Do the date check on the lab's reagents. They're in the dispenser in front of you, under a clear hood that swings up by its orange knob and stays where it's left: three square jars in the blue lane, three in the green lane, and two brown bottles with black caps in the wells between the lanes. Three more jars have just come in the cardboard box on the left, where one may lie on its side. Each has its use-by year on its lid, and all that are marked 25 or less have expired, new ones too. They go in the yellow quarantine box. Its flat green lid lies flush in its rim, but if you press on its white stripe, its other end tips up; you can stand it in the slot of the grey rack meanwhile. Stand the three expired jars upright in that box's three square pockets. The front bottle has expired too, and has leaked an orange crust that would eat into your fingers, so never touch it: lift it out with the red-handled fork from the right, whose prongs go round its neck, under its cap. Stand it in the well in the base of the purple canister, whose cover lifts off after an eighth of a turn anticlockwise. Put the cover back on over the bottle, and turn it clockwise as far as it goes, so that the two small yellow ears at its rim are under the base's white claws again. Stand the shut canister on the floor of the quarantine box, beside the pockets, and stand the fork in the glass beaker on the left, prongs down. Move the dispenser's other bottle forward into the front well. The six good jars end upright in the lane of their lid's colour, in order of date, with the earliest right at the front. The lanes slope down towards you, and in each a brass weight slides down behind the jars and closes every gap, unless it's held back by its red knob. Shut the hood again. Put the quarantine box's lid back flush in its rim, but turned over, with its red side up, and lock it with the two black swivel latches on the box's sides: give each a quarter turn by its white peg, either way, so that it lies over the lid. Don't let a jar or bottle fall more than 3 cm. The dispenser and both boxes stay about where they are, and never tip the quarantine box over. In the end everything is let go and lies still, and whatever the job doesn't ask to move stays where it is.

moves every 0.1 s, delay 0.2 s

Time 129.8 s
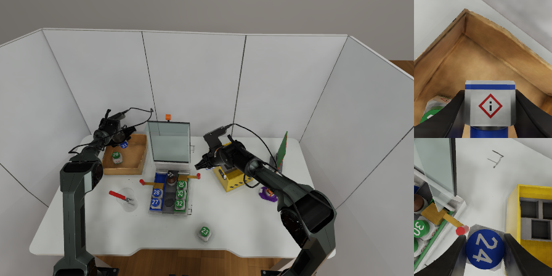C549 R503680378471584546584498555033 L397710421486591540579487559040

R514508535498492501490 L499483483498488487490
R512509536498492501490 L499484482498489487490
R511511537499492501490 L500485482498489486490
R506505526500494502490 L501487487498492490490
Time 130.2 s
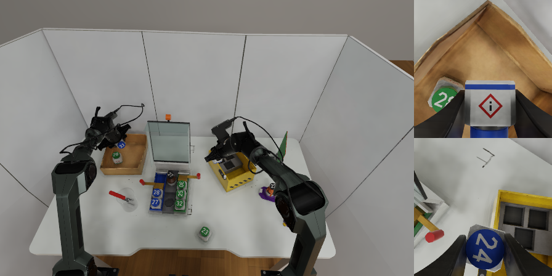C549 R511686391469586540578500562033 L396706415493593537567477570040

R505505526500495502490 L501488486498492490490
R506506530499494502490 L501489484498491489490
R508509536499493501490 L502488481498490487490
R507505526499495501490 L502489486499493490490
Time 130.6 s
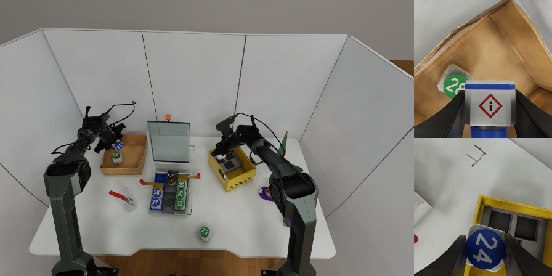C549 R514691400467588535574501567033 L394704411498594534557473577040

R503499514500497502490 L500489482499490488490
R497492505501498502490 L500489477498487485490
R493500504503499503490 L500488473498484482490
R492512505503499503490 L499487472498483481490
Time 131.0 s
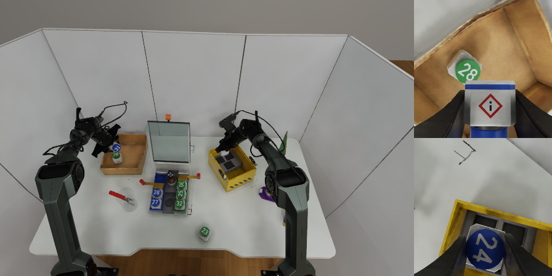C549 R518696406467589532573503569033 L394702406504594533547469583040

R493511505503499503490 L500489482499488486490
R493514505 L501489484500489487490
R494513505 L501490485500490487490
R494512506502500502490 L502490484500490487490
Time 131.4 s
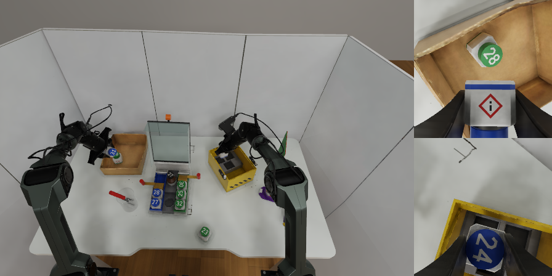C549 R517700406466589532572503570033 L392701397514594532526466590040

R495507505 L502490491501493491490
R495505504 L502491492501494492490
R495503504503500502490 L503491493501495493490
R495503505503500502490 L504492494501495493490
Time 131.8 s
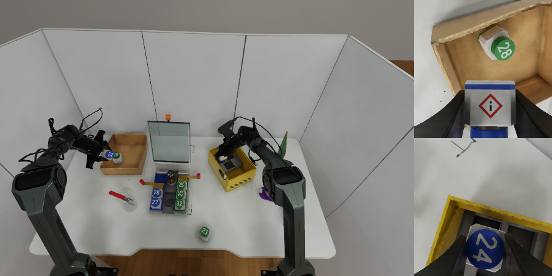C549 R517706406466589531572503570033 L391700392521592532513465593040

R495503505502500502490 L503492495501495493490
R494503504502500502490 L502492495501495493490
R494502504502500503490 L502492495501495494490
R495502505503500503490 L502492495501495494490
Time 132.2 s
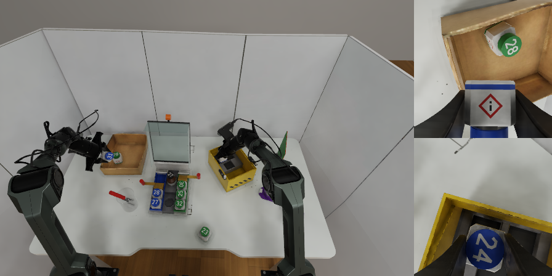C549 R517710407466589531572503570033 L392700389524591533506465594040

R495499504503500502490 L503492497501497495490
R495496504502501502490 L504492500502498496490
R496494504 L504492501502499498490
R496493504 L504492501
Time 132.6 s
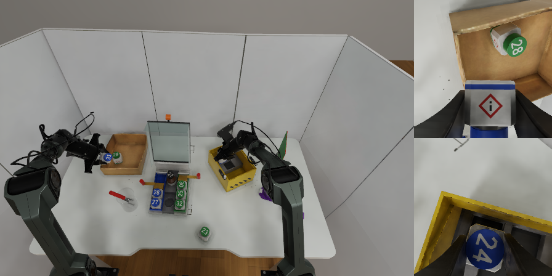C549 R517712407466588531571503570033 L391700388526591533500466594040

R496493504 L503492502
R496493504 L503492502
R496493504 L503493502
R496493504 L502496501
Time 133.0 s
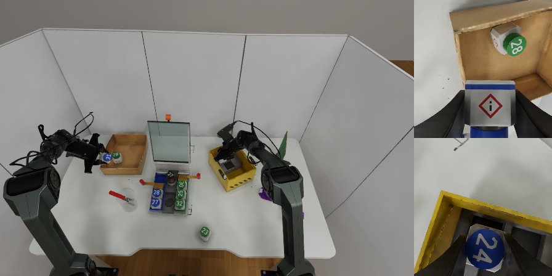C549 R517712407466588531571503570033 L391699388527590534500465594040

R497494503 L501498500
R497496502
R498497501
R499498500
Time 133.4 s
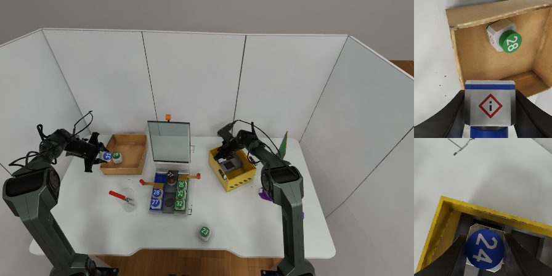C549 R516711408465588533572503569033 L392698388527590535499464593040

hold
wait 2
R498502500 L499502491499495494490
R497505500501499500490 L497503482498490488490
R497508501 L495506477497486484490
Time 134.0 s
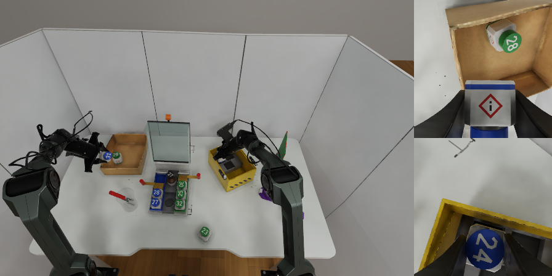C549 R516711408465588533572503569033 L392698388528590535498464593040

R498510500 L494508476497484483490
R500512499 L495510477497484483490
R500514498 L496512477498484483490
R500513499 L495515479498484483490
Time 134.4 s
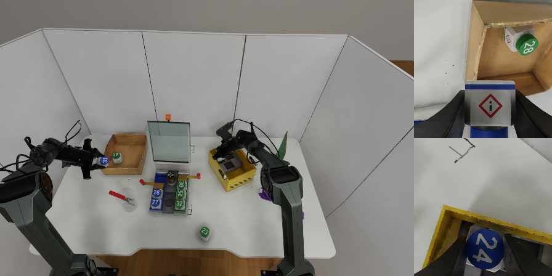C549 R515710409464586535572502570033 L390700379537585538474470592040

R499512500 L494517480498484483490
R499512500 L494519481498484483490
R499512500 L495522482498484483490
R500511500 L496525481497484483490
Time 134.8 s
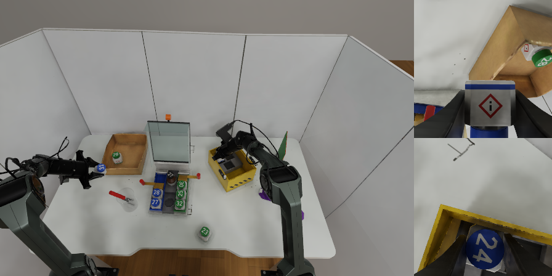C549 R514712409464587534572502569033 L389703373544578543454478586040

R500511500 L496527481497484482490
R500510500 L496528480497484482490
R500509500 L496527480497484482490
R500509500 L499533487498490487490
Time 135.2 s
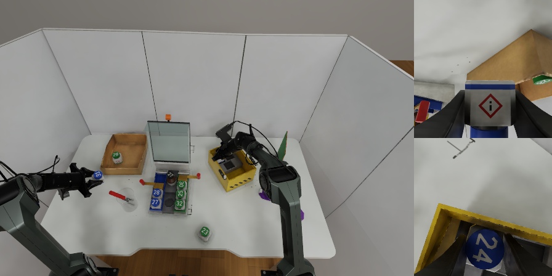C549 R514714409464587534572502570033 L387710366549570552433492574040

R500509500 L502539493499496492490
R500509500 L505532498500500496490
R500509500 L505523498
R500508500499500500514 L504516498
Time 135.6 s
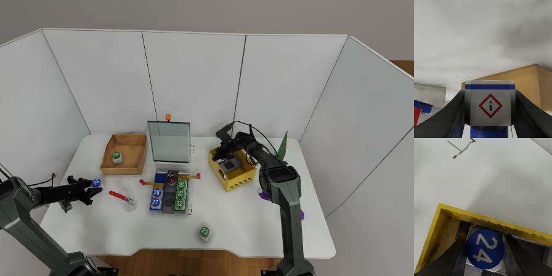C549 R514714409464587534572502570033 L385719363550566556425500566040

R500508500499500500510 L504514498
R500493499499500500508 L504511497
R502475501 L504508497
R502467500 L504506497
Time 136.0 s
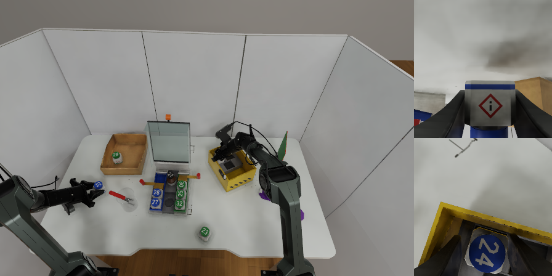C549 R514714408463587533571503570042 L386723363550565557425500566040

R499464487501505500500 L504506497
R497465472502510500500 L504506497
R495469463502513500500 L504504498
R491475459502514500500 L503502498
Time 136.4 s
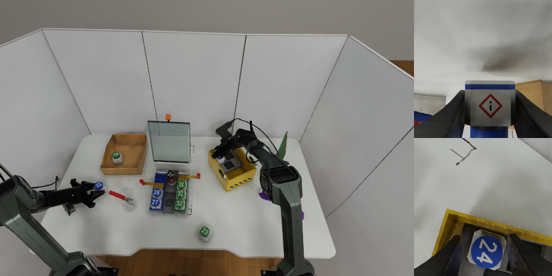C549 R513708408464587535574504567042 L386724363550565557425500567040

R490478459503515500500 L502501499
R490480462503515501500
R489484466503513501506 L501500500500500500515
R489487470502512500506 L501499500500500500515
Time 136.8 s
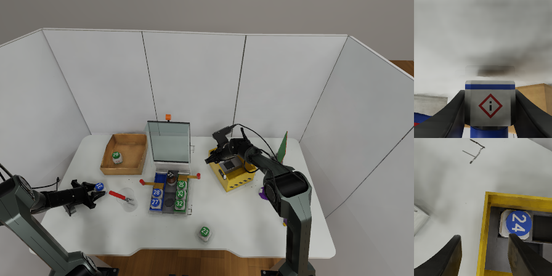C549 R508701394470585543585503553042 L386725363551565556426501567040

R488490472502512500500 L502487500500500500513
R488491473502512500500 L503474500
R487493473502512500500 L503463500
R487494474502512500500 L504459500
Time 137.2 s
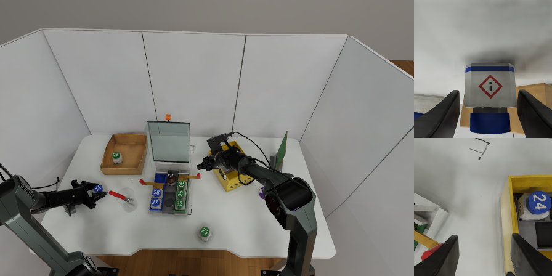C549 R503699385475584548591503542047 L386723363550565557425500566053

R486494474502512500500 L505471499
R488495474502513499500 L505485498
R487495470502515498505 L503494499
R486495468503516498505 L503496500
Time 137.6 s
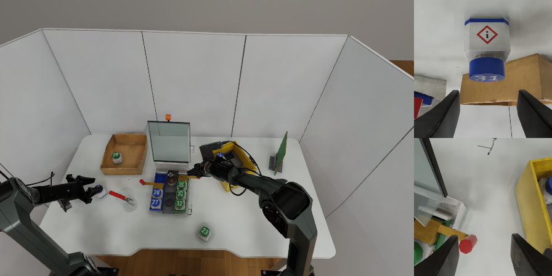C549 R495699376479583552595504531047 L386713363550565557425501566053

R486495468503517498500 L503496500
R486498469504518498500 L502496500
R486501472503518497500 L502497500
R486501476504518497500 L501498501
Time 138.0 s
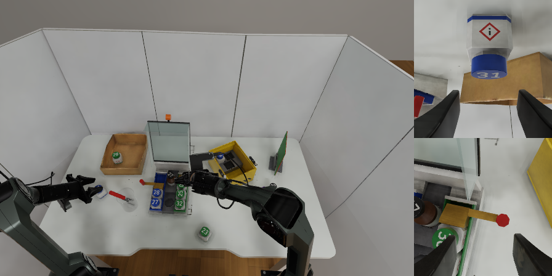C549 R487698367485582555598505518052 L387713363551565557425501566053

R494498486504513497500
R496500493504511497505
R497502498504510497505
R497503500504510497500
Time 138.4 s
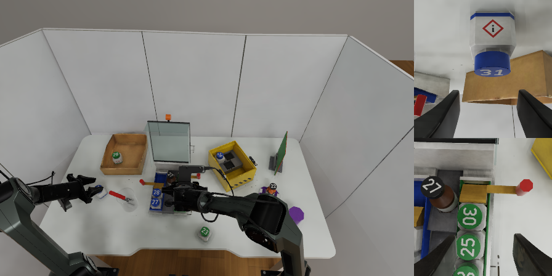C549 R479700357493581558600505504053 L387713363551565556426501567053

R498503499504509497500
R500500500504507497500
R502499502504506497500
R503497502504506497500
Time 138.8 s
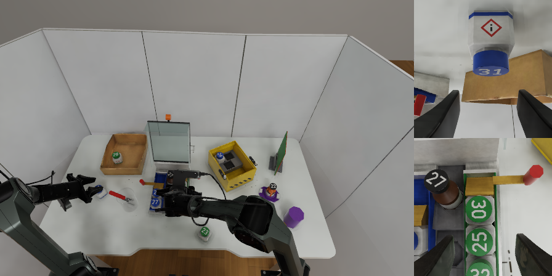C549 R475704355499581559600505495056 L387712363551565556426501567053

R503497503504506497500
R503497502503506497500
R503496503503505497500
R506495503503504497500
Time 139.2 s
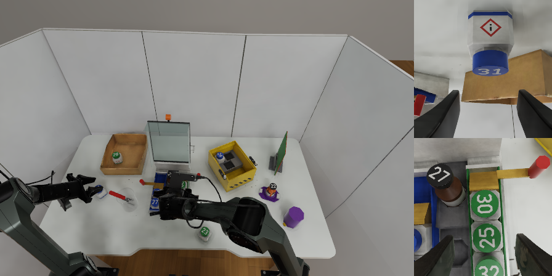C549 R473705355500580560600505492056 L387712363551565556426501567053

R508494503503504497500
R510494503503504497500
R510493504503503497500
R510493504503503497500
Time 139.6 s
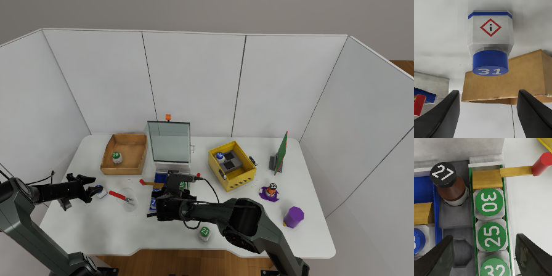C549 R472706355502580560599505491056 L387712363551565556426501567053

R510493504503503497500
R508494503502502498500
R505495503
R502496502
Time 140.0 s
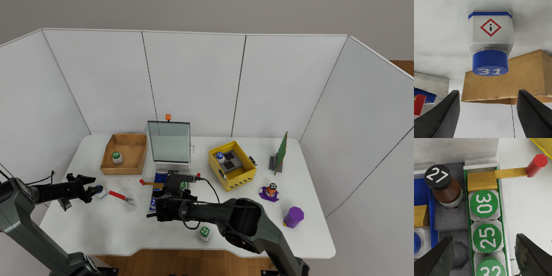C549 R473705355505579561599503488056 L387712363551565556426501567053

R502497501
R501497501
R501498500
hold
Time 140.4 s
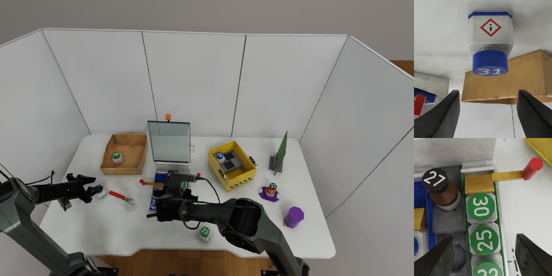C549 R474705355505579561599503488056 L387712363551565556426501567053

hold
hold
hold
hold
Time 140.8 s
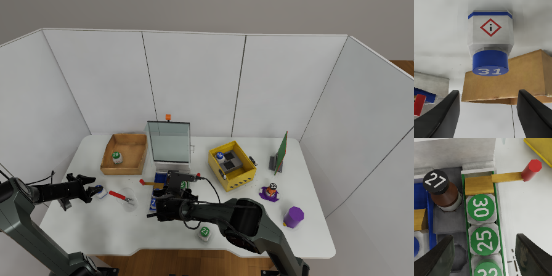C549 R474704355505579562599503488056 L387712363551565556426501567053

R501511503 L499499499498505505500
R501522505 L498499498496509510500
R499528507 L498499498494512515500
R498533507 L497500497493513517500
R498528505 L495501498493513519500
R497521503 L493502498494513520500
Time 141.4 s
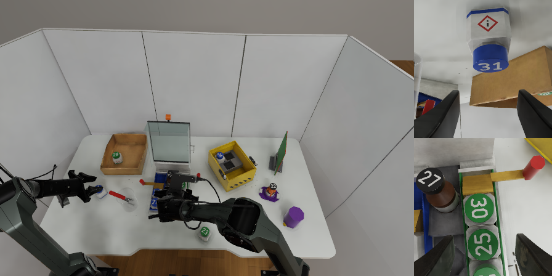C549 R474709357505578562599504488056 L388711363551572548434497575053

R497514502 L493502499494513520500
R498510501 L493501499494513520500
R498508500 L493500499494514520500
R498507500 L492500500495514521500
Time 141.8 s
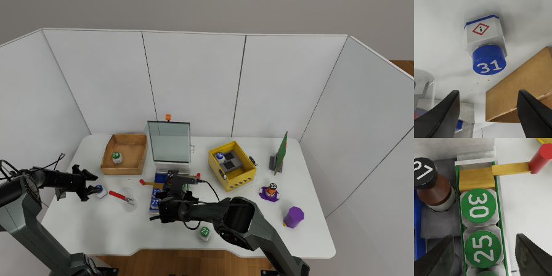C549 R474713358505578562599503488056 L388711362541585532451491587053

R498507500 L492500500495514521500
R498507500 L492499501495514521500
R498506500 L492499501495514520500
R498503500 L493498501496514520500
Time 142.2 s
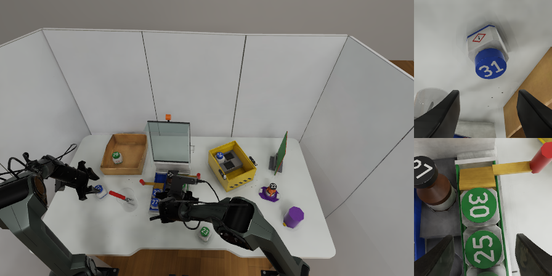C549 R474714358505579562599503488056 L387710361528594518470490595053

R499501501500500500460 L493498501496514519500
R499499501501500500460 L494498502496514519500
R498492499501500500460 L493497502496514519500
R499485496500499500468 L493497502496514519500
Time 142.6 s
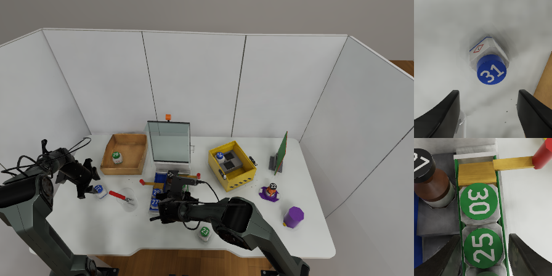C549 R474715358505579561599503489038 L387710360513599509487492599053

R500473494500499500468 L494497502496514518500
R500461492501500500468 L495497501495514518500
R501453491 L496497501497509512500
R501451490 L496498501499505507500
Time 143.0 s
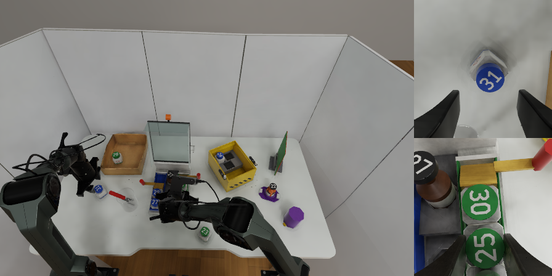C549 R474713357504579561599503489033 L386709361494600503505497600053

R501464493 L496500501
R500477495 L497500501
R512483505499497500490 L498500501
R524482514497495500490
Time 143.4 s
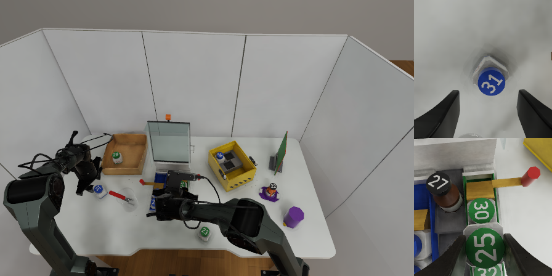C549 R474702355505578562599503489033 L385709361487599501512500599053

R532481519496493500490
R536482523496493500490
R535484522496492499490
R532485521497491500490
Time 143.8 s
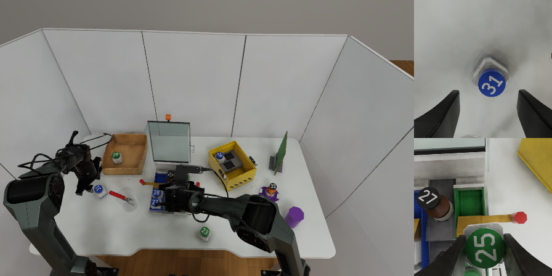C549 R481698360503580560600502494033 L385709361486599501512500599053

R531485521497491500490
R532485522497491500490
R530485522496491500490
R530485523496491500490
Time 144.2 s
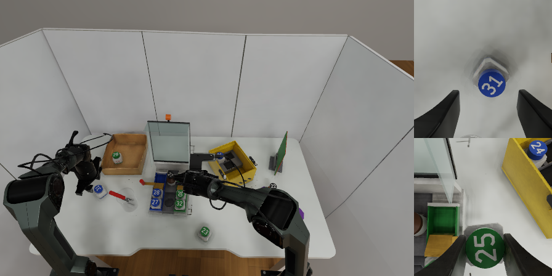C549 R492694368500583556600499501033 L385708361486599501512500599053

R530486524497490500490
R528484525497490501490
R526482527498491502490
R526480528499491502490
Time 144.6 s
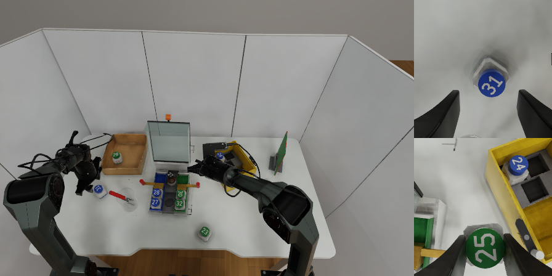C549 R504693376498586551600497509033 L385708361486599501512500599053

R524480528499491502490
R523483530499490502490
R522488532498490502490
R521495530497491501490
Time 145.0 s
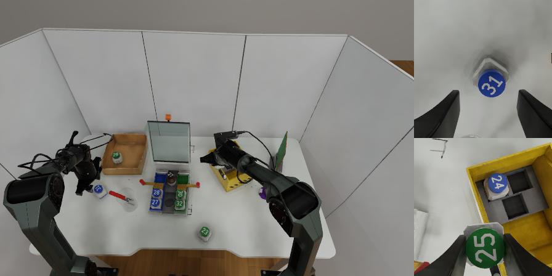C549 R515688387492588547598498519033 L385709361486599501512500599053

R518501531496491500490
R516503533496491500490
R513504533497491500490
R513505535497491500490
